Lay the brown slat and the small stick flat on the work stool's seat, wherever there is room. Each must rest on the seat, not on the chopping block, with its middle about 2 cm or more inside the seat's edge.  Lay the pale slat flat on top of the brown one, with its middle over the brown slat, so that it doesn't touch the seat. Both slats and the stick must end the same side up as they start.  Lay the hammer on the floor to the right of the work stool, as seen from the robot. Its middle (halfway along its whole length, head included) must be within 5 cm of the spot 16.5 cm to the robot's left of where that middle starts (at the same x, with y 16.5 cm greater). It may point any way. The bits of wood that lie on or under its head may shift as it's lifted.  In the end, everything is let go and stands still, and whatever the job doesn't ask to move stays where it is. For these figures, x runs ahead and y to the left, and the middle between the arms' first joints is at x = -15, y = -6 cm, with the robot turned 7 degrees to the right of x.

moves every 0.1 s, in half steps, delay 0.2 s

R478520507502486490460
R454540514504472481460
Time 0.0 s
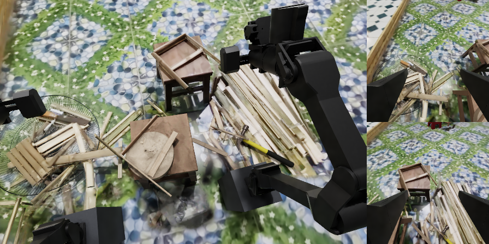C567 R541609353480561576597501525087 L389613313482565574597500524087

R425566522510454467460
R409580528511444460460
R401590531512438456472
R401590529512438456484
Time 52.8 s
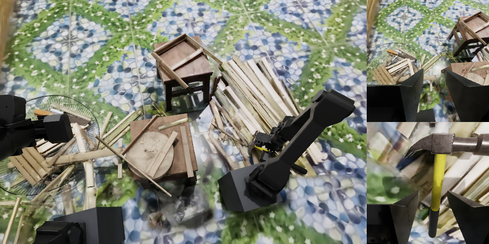C567 R605737311505600495549502587047 L411616299496576564600498509033

R505498503
hold
hold
hold
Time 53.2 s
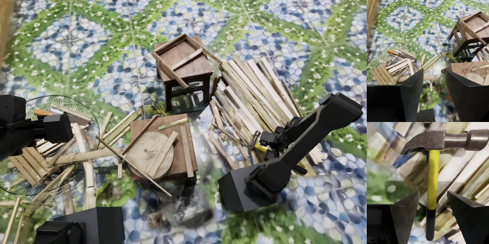C567 R607736312502600497549502587047 L411616299496576564600498509033

hold
R504528501
R504556499
R502560498
R502548500
R500532500
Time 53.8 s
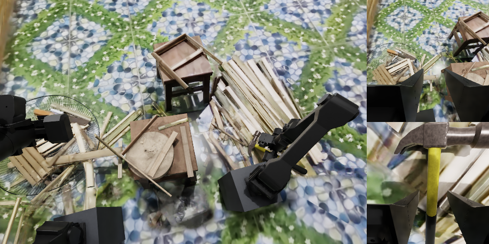C567 R608744312502600497550502587047 L411616299496576564600498509033

R498522500
R500510500
R500504500
hold
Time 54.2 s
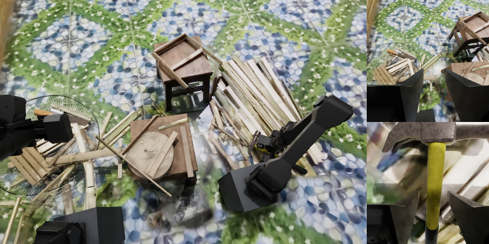C567 R608749312502600497550502587047 L411616299496576564600498509033

hold
hold
R500500500502500500460
R498500500502500500460
R498502498500500500467
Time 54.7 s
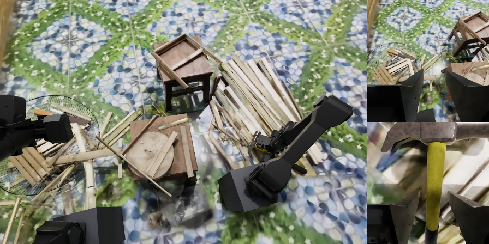C567 R608749312502600497550501587033 L411616299496576564600498509033

R498500500500500500481
R500500502500500500482
R500500500500500500482
hold
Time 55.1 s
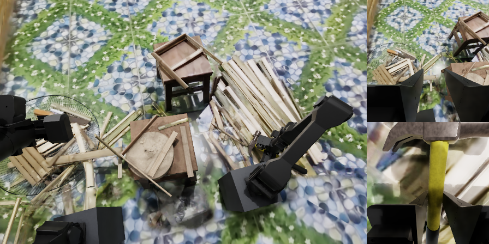C567 R608749312502600497550501587019 L411616299496576564600498509033

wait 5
R500484500
R498468498
R495462493
R496464491
R485468493
R475474494
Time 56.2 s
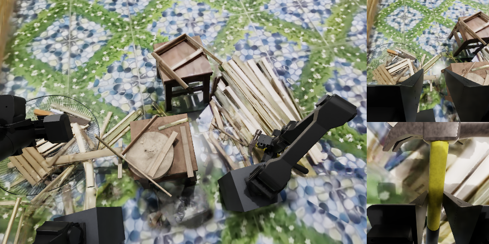C567 R607743311501600498550501587019 L411616299496576564600498509033

R448482502498498500490
R426488512496496499490
R412494515
R409500512496496501490
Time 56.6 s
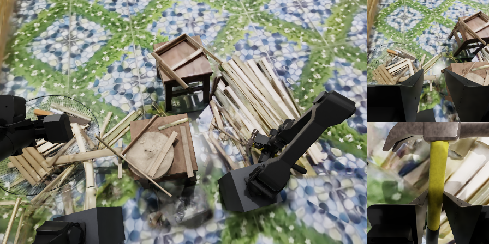C567 R597739311502600496548502588019 L411616299496576564600498509033

R408504510
R406506507498496500490
R405508501500496500490
R406510499500496500490
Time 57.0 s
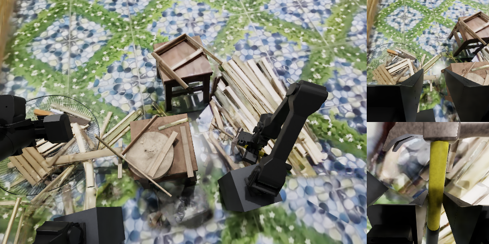C567 R579740313502600494546504589019 L411616299496576564600498509033

R407512495500496500490
R409514494500496500490
R424514491500496498490
R439514490502496498490
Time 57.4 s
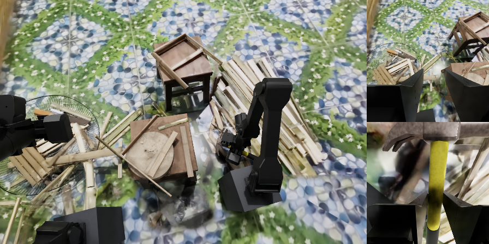C567 R560742312503600494542504591019 L411616299496576564600498509033

R463514490
R484516488
R497510495
hold
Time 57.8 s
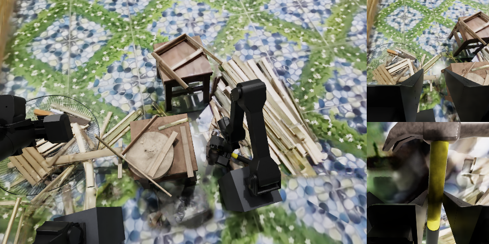C567 R552746310503600495541503591019 L411616299496576564600498509033

hold
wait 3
R507512489
R509524478
R508524481
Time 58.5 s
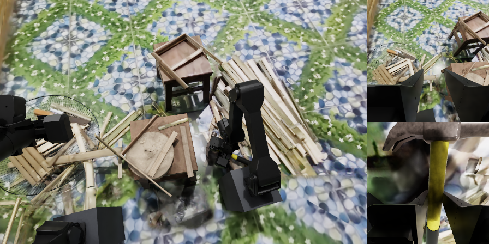C567 R552747310504600496541502591019 L411616299496576564600498509033

R504520491
R500512500
R500506500
hold
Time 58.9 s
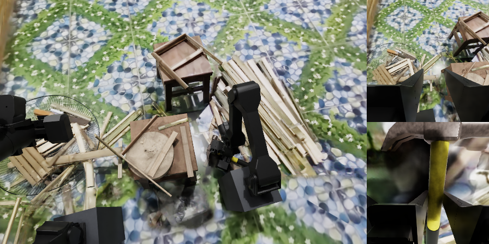C567 R553750307504600496541502591018 L411616299496576564600498509033

hold
hold
R500500500498500502516 L495532495496500499511
R500502498498500502516 L492564488492502498511
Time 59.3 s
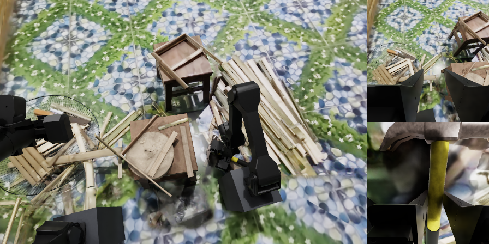C567 R553750307504600496541502591018 L411616299496576564600498509033

R500502498500500500515 L490606479486502497505
L489626475484504496500
R498466502500506500500 L487640475484504496500
R495432505498512502500 L491640477484504496500
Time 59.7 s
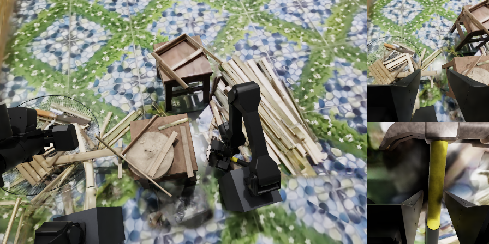C567 R553751307504600496541502591034 L409635295497581558600497508043

R494404525501542504500 L492642480482502496500
R494392544503568505500 L496642481482502498500
R506396565506588508500 L498642483482500498500
R519406580511594507500 L501642486482500498500
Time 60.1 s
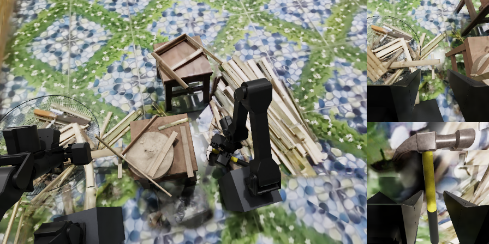C567 R552734312501600497563502577034 L407663290501588548600495507043

R526420584513590507500 L502642490480500497500
R524430582515584506500 L504642493480498499500
R521450560511564505500 L508642494480498499500
R515466542507544504500 L508642494482498500500
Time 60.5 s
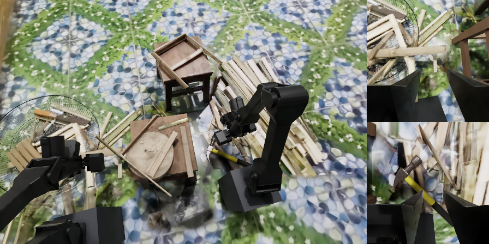C567 R556718327498600505597501526034 L408692288502594535600495507043

R508484520504520501500 L511642496482498500500
R502494509502506500500 L513642497480498499500
L514630501482498500500
L515622499484496500500
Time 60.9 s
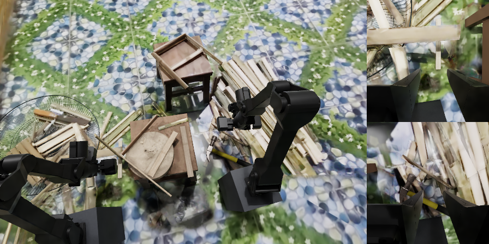C567 R558713332498600508600501506034 L410720286501598522599496510043

L515590499489498502500
L515560499
L510528500
L504510501
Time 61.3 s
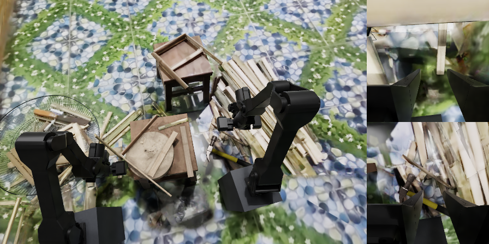C567 R558713332498600508600501507034 L413739286500599514599498511043

hold
hold
hold
hold
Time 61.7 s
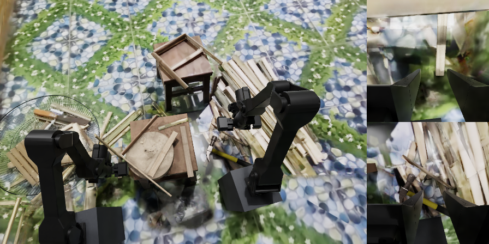C567 R558713332498600509600501507034 L413740285500599514599498511043

L507526495500502500505
L515552489500504500505
L518552492
L517542496
L513528499
L508518500
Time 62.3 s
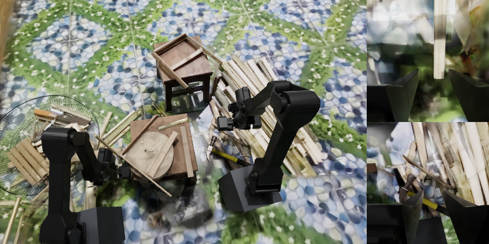C567 R558713332498600509600501507034 L416750284501599514600498509048

L505508503
hold
hold
hold
